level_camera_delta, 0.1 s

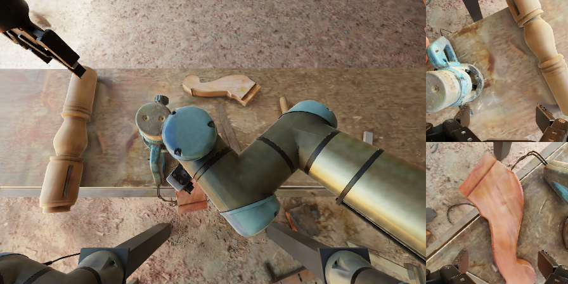R -29 534 82, 0 100 1, -76 -1 65, 88. L -330 322 271, 0 100 -1, -91 0 42, 84. Camera 669, 0 96 28, 100 0 0

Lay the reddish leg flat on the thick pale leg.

R484542498498502501500 L500498500500500500499
